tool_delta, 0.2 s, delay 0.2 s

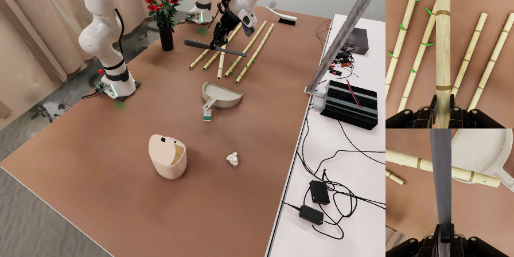R 82 477 849, -47 88 9, 10 16 -98, 17. L 199 526 1245, 2 100 -3, -99 2 16, 21. Camera 770, -2 79 61, 100 3 0

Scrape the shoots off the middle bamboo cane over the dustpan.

R520435497501501502483 L495505502530503501480
